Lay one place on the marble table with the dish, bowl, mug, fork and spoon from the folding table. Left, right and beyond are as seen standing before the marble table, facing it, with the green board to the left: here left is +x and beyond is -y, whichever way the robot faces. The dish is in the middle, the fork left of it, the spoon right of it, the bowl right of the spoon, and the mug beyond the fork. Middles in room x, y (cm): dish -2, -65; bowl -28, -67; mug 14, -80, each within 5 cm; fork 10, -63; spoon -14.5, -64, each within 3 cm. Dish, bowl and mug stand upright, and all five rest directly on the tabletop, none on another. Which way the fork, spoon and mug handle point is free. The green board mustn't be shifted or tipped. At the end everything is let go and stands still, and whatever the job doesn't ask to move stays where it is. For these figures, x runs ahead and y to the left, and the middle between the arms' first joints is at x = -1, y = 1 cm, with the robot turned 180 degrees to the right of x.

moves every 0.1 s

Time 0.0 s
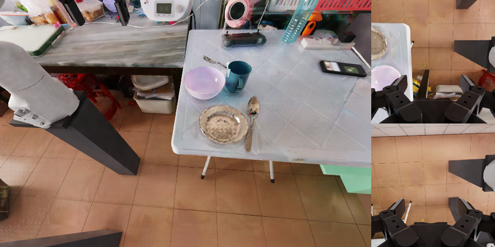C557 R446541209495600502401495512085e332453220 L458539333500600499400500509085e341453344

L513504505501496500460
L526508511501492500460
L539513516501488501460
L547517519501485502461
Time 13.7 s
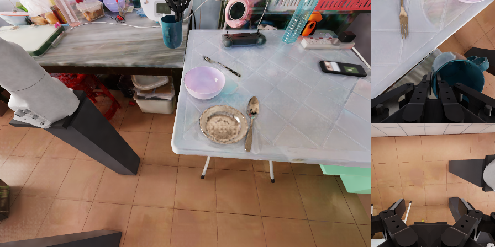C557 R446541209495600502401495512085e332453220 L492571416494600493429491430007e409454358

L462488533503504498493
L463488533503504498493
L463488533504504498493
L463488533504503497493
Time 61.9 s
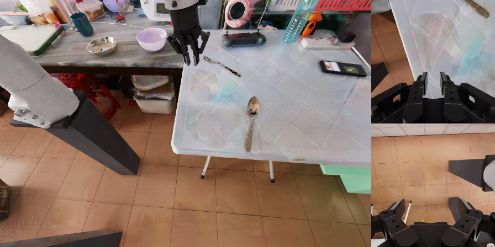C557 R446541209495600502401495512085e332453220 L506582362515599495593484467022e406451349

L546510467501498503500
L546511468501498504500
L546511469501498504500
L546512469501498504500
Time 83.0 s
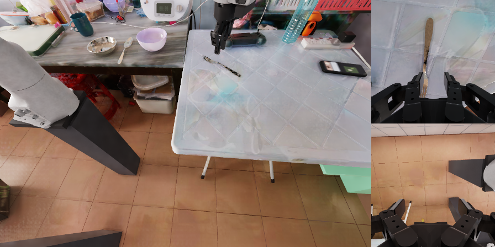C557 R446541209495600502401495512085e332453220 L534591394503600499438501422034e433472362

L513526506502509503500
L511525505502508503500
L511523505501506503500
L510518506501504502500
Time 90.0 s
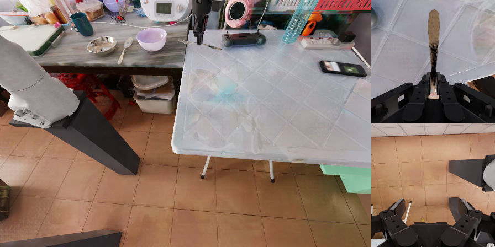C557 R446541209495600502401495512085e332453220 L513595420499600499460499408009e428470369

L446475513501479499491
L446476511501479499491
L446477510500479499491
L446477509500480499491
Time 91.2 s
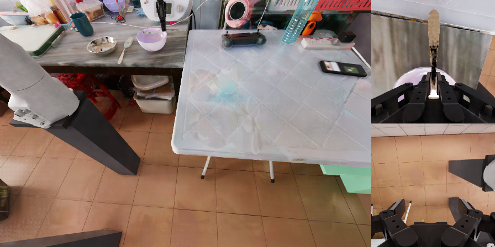C557 R446541209495600502401495512085e332453220 L472589440498600500510500400009e410457368

L447484500500479498491
L448485498500479498491
L448485497500479497491
L448486496501480497491
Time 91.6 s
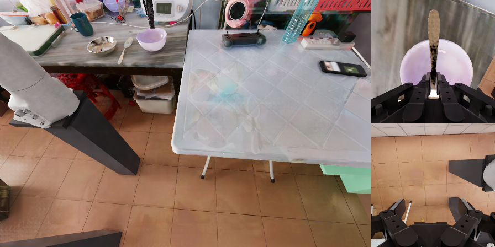C557 R446541209495600502401495512085e332453220 L457587445497600500527500404009e405455367

L448486495501480497491
L448487494500480497491
L449488493500480498491
L449489492500480498491
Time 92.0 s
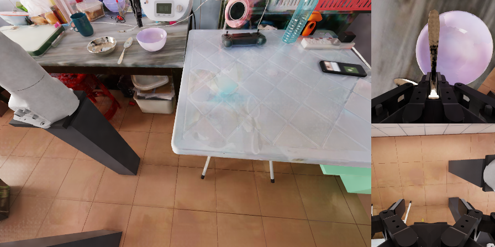C557 R446541209495600502401495512085e332453220 L442587448498600499543500410009e399452367

L449490492501480498491
L449490491501480498491
L449491490501481498491
L449491489501481498491
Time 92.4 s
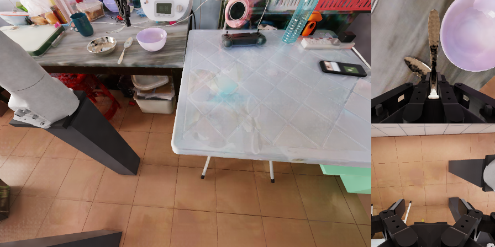C557 R446541209495600502401495512085e332453220 L427587450498600499558501419009e393451366

L450492488501481498491
L451493487501481498491
L452494485501481498491
L453495485501481498491
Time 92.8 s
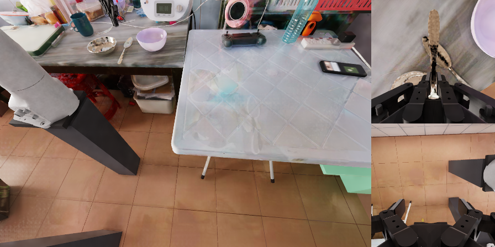C557 R446541209495600502401495512085e332453220 L411587451498600500571501429009e388450365

L453496484501481498491
L454496483501481498491
L455497483501481498491
L456497482501481498491
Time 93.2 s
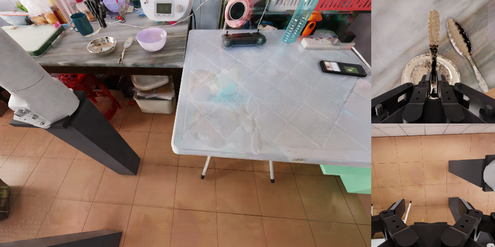C557 R446541209495600502401495512085e332453220 L398587451497600500580502441009e384449364

L456498481501480497491
L457499480501481497491
L458500479501481497491
L459500479501481497491
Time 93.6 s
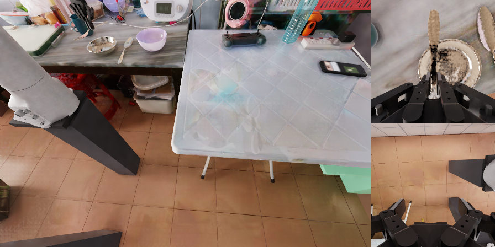C557 R446541209495600502401495512085e332453220 L380589450497600499590502457009e380448364

L460501479501481497491
L462504479501481498491
L463508479501481498491
L465511479501481498491
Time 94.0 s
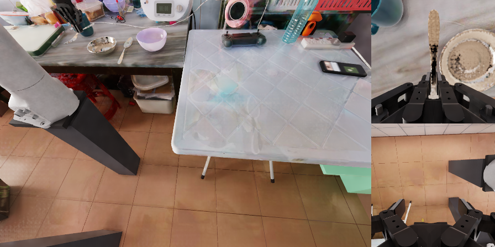C557 R446541209495600502401495512085e332453220 L366591447497600500596502473009e377448364

L473521482501483497491
L482529484501485497491
L489533486500489498491
L493532488499492500491
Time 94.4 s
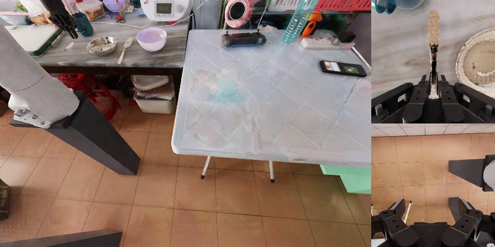C557 R446541209495600502401495512085e332453220 L358597445500600501599500487009e379450369

L497525490499494500491
L500520493499496500491
L503515495
L504512497
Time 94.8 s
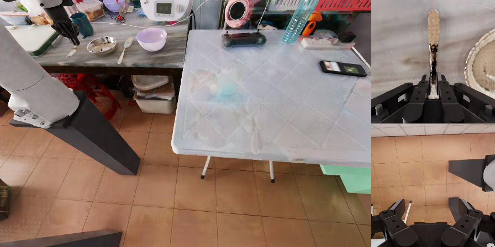C557 R446541209495600502401495512085e332453220 L356604443498600499600502490009e383453376

L505511497
L505510497
L505509497
L504508498
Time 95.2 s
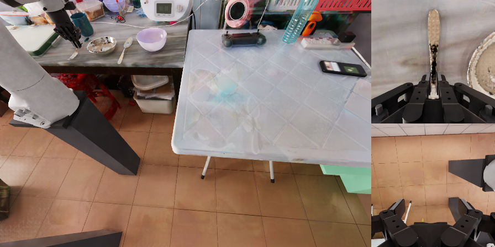C557 R446541209495600502401495512085e332453220 L356607443498600499600502490009e385455380

L504506498
L505503498
L505500498
L506498498
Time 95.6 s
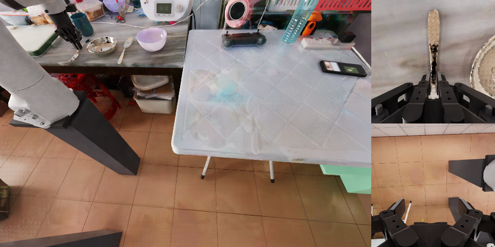C557 R446541209495600502401495512085e332453220 L356609443498600499600502490009e386457382

L506497498
L506497497
L505497497
L504497497
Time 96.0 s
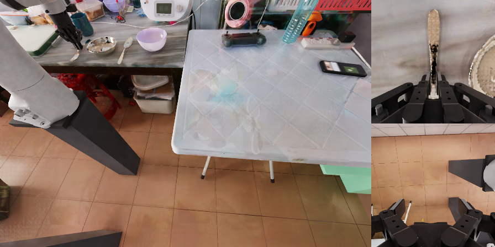C557 R446541209495600502401495512085e332453220 L357609443498600499600501491009e386457382

L503497497
L503497497
L503497497
L502498496
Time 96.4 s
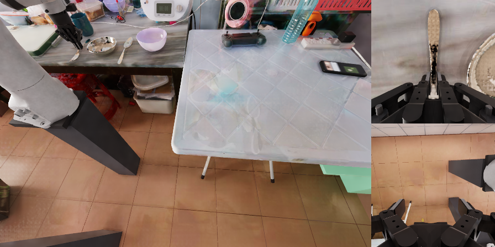C557 R446541209495600502401495512085e332453220 L357609443499600500600501491009e385456381

L501498497
L500499498
hold
hold
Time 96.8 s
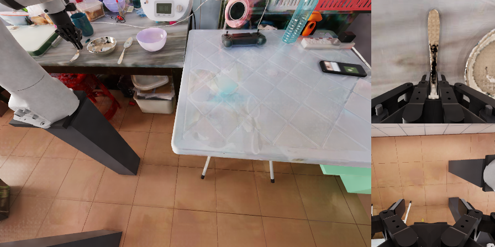C557 R446541209495600502401495512085e332453220 L358608442500600500600500491009e385455380

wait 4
L499499500
L499498500
L499497500500500500515
L499495500500500500515
L500483500500501500515
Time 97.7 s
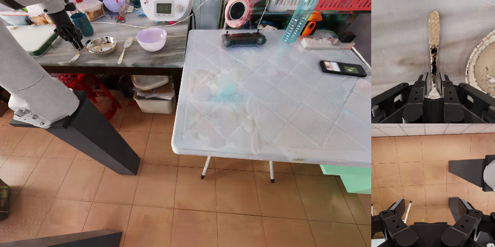C557 R446541209495600502401495512085e332453220 L357608443500600500600500491021e384455379

L501471500500501500506
L504453499
L509440497499498498500
L512435495499497497500
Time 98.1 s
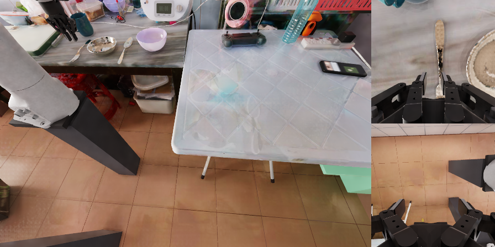C557 R446541209495600502401495512085e332453220 L354596444496600501599504488024e379450369

L513434493499496495500
L511452491500496495500
L509471492500496496500
L506487492499496498500
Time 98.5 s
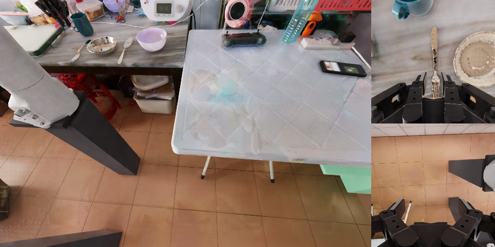C557 R446541209495600502401495512085e332453220 L357582444500600503599500488024e366447353

L502498492497497500500
L500501493497497501500
L498501494497497501500
L498500497498497501500
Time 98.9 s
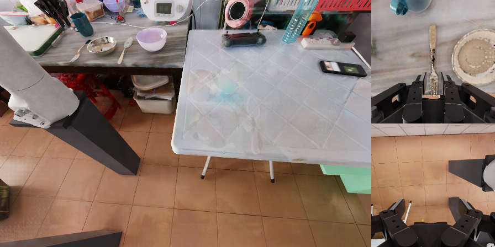C557 R446541209495600502401495512085e332453220 L358582443500600501599500490024e365447351

L499500498
hold
hold
L500498501
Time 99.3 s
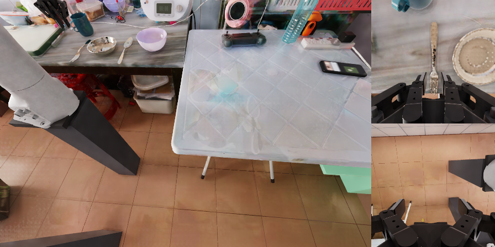C557 R446541209495600502401495512085e332453220 L357582442500600500600500492024e365447351

L500498502
L501498502
L501499502
hold
hold
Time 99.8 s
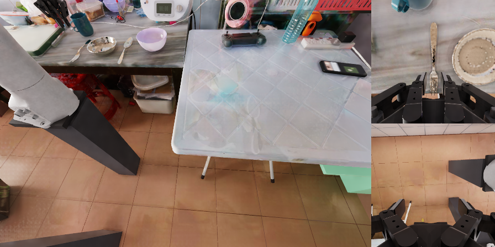C557 R446541209495600502401495512085e332453220 L357582442500600500600500492024e364447351

hold
hold
hold
hold
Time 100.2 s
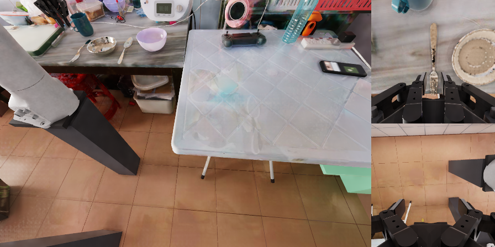C557 R446541209495600502401495512085e332453220 L357582443500600501600500491024e364447351

hold
hold
hold
hold
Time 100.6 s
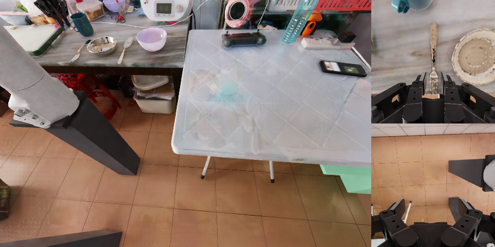C557 R446541209495600502401495512085e332453220 L357582443500600501600500491024e364447351

hold
hold
hold
hold
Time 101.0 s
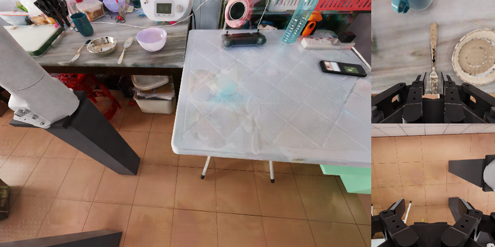C557 R446541209495600502401495512085e332453220 L357582443500600501600500491024e364447351

done
